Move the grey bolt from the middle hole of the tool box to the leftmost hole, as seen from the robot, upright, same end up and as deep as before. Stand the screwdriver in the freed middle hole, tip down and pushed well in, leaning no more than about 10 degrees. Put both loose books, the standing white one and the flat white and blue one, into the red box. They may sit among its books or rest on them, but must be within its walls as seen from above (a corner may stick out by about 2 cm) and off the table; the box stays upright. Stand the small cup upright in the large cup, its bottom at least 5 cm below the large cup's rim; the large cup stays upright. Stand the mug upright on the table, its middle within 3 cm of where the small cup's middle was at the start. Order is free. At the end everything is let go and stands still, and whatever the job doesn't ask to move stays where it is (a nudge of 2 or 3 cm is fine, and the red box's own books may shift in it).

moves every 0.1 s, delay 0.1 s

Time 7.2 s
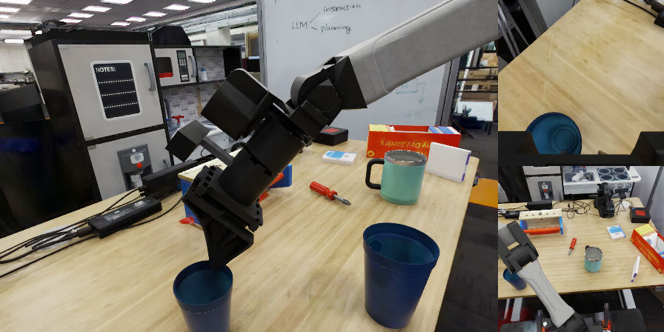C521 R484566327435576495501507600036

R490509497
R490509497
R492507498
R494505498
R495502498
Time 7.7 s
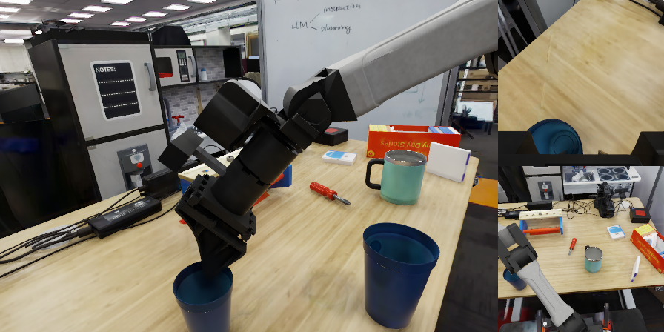C521 R482569327435576495500507600036

R495501498
R496501498
R496502498
R498503498
R499502499
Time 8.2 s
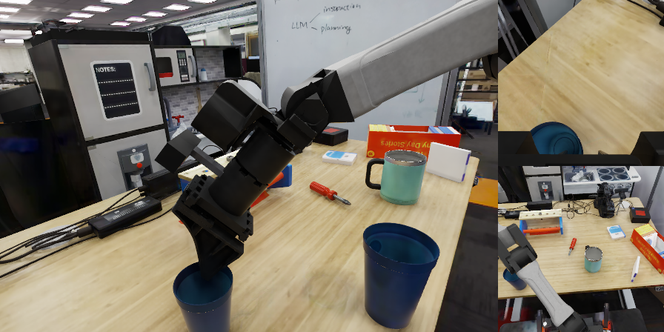C521 R481569326435575495500507600036

hold
hold
hold
hold
hold
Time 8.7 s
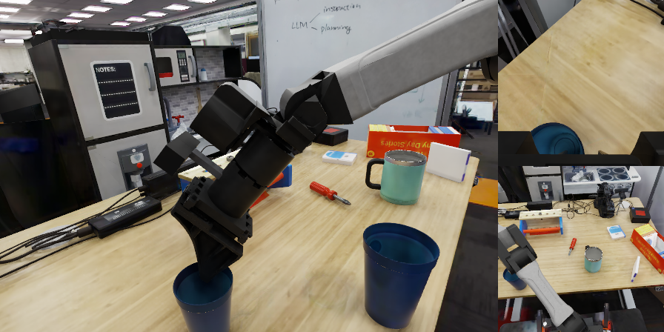C521 R481569326435576495500507600036

hold
R500500500500500500464
R500500500500500500464
R500500500500500500478
hold
hold
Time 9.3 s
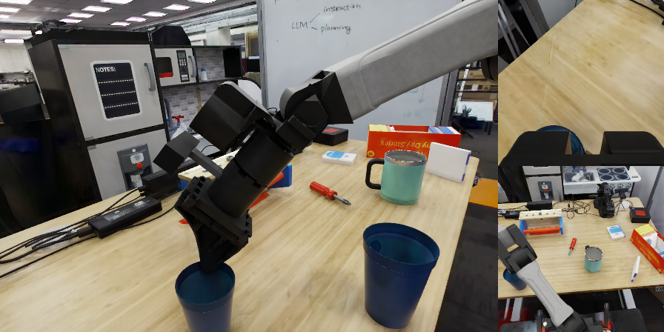C521 R481569326435575494500508600004

hold
R492483501500500505496
R483464501500500509496
R483452501500500510496
R485446501500500509496
R497465501500500503496
R502477501500500501496
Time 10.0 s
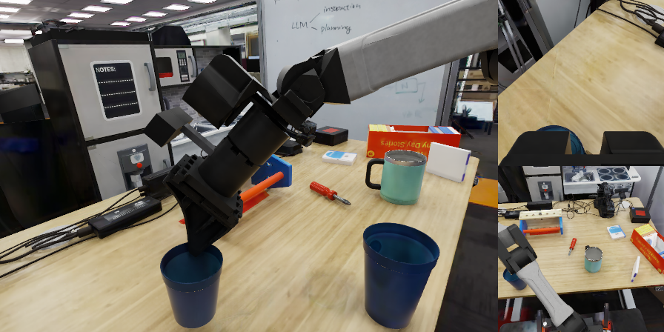C521 R478561326431572494499508600004

R504486501500501499496
R505488501500501499496
R503487501500500500496
R503489501500500500496
R504490501500500500496
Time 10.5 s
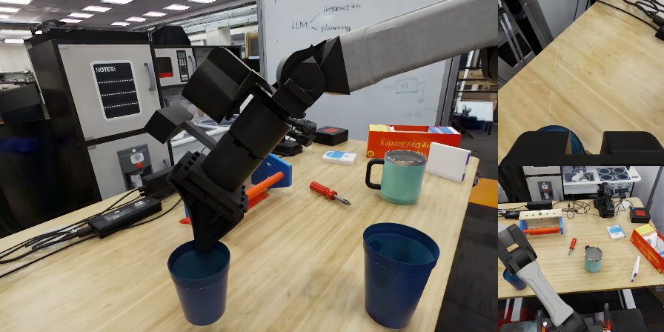C521 R480560326435576494500508600004

R501487501
R500487501
R500487501
R500487501
R500487501
R500487501
R500487501
R500487501
R500487501
R500488501
R500491501
R501497500
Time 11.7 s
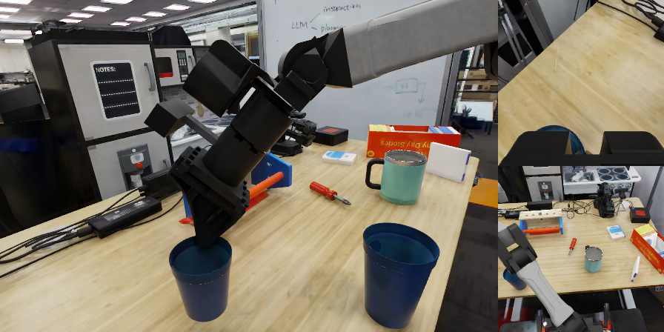C521 R481558326434575494500508600004

R501503500
R502506501
R501505500
R501505500
R500504500
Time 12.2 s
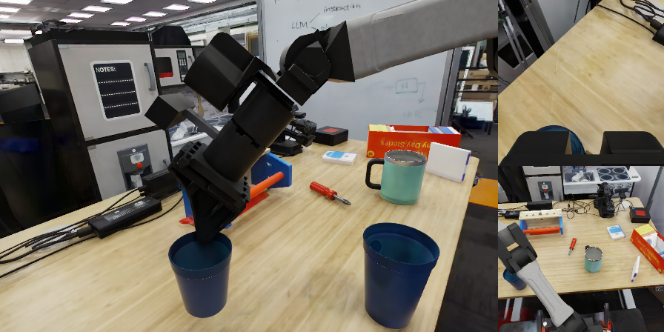C521 R481557326434575494500508600004

R500503500
R500503500
R500503500
R500503500
R510492502500501499496
R521480504
R534463506500503501496
R539443506500504504496
R537440507500504507496
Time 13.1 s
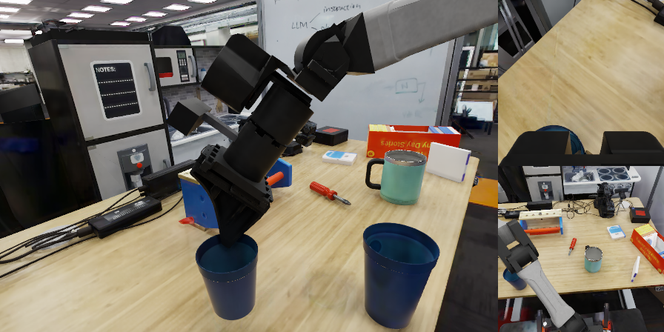C521 R489558326440579494500508600004

R533449509500505507496
R534465510500505504496
R537480510500506501496
R538485509500506501496
R538482509500506502496
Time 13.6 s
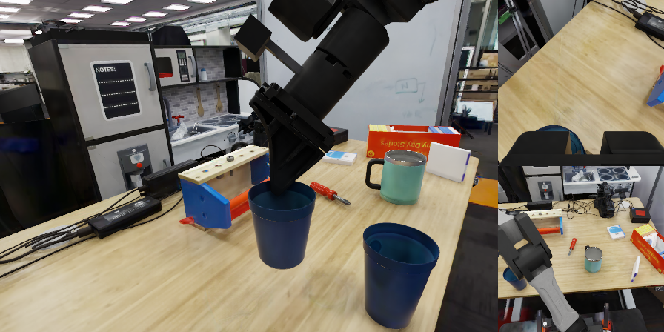C521 R508540327436577496502508600004

R537481509500506503496
R537482509500506503496
R539486508500506503496
R539491507500505502496
R536495506500505502496
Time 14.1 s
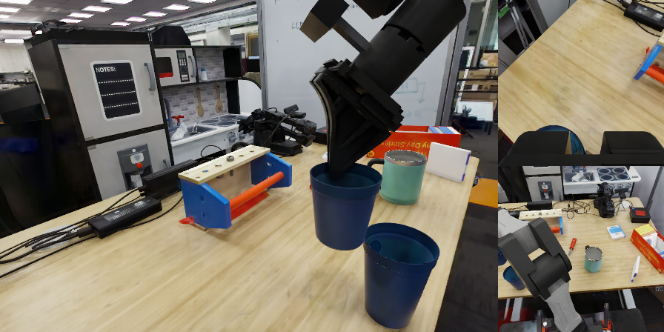C521 R526535328436577498506507600004

R530497506500505502496
R524498506500505502496
R514498506499504502496
R511498506499504502496
R510499505500504502496
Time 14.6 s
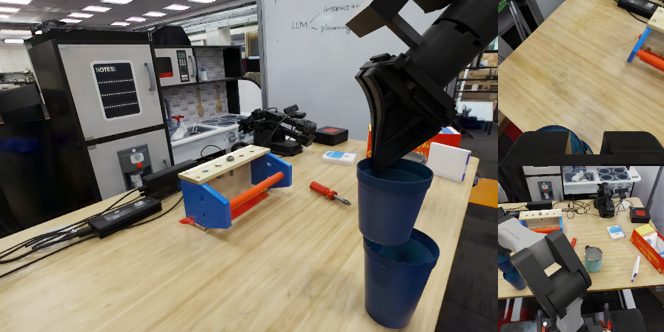C521 R538534328436577500508507599004

R510500504500504502496
R508499504500503502496
R507499503499503502496
R506499503499503502496
R506499504499503502496
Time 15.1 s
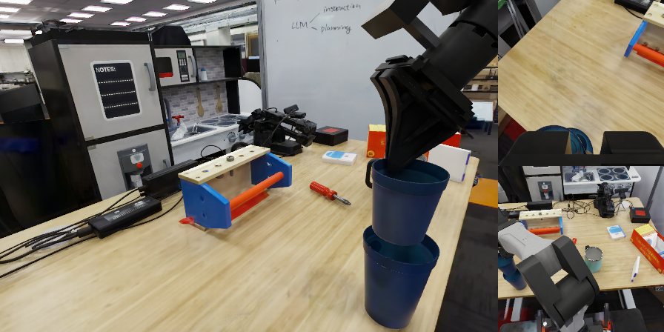C521 R543535329436576501509507599004

R506499504500503502496
R503498504500503502496
R500498503500503502496
R498498503500503501496
R498499503
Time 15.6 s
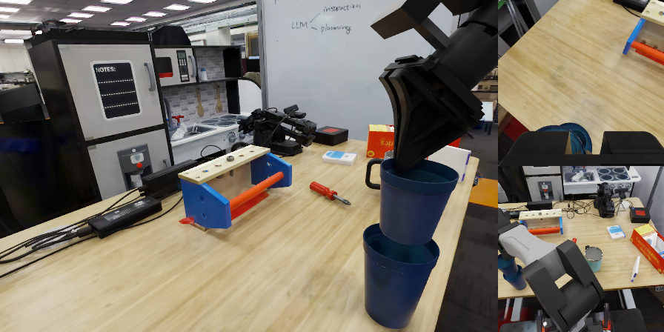C521 R545535329435576501510507599004

R498498503
R498498503
R498498502
R498499502
R498498502
R498499501
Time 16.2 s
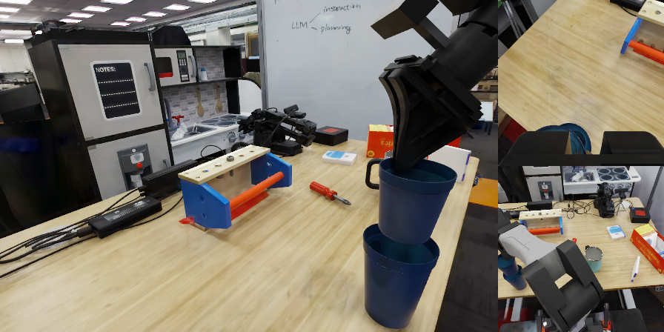C521 R545535329435576502512507599004

hold
hold
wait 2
R499514500
R499527500
R504531500
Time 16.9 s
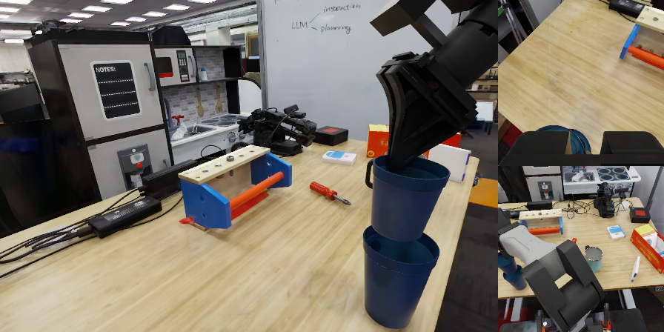C521 R542535330432573503512507599004

R509537500499500494496
R505535499499499496496
R506536499499499495496
R508532498499499494496
R507528498499499495496
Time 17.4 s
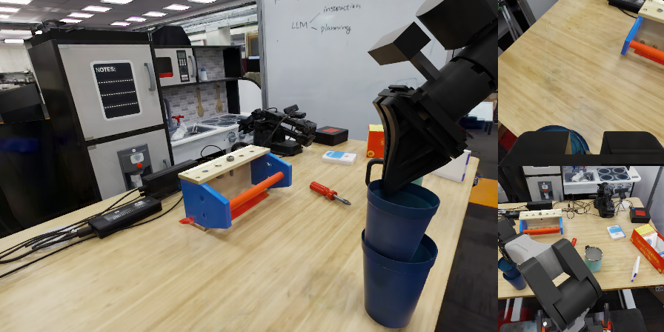C521 R543544330431573503513507599004

R505525498499499496496
R506525498499499495496
R507525497499499495496
R507524497499499495496
R507523497499499496496
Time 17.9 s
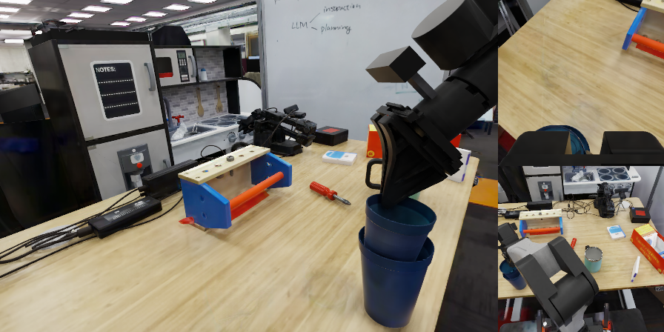C521 R543548330431573503513507599004

R507523497499499495496
R507520497499499495496
R507517497499499495496
R506514497499499496496
R506514497499499496496
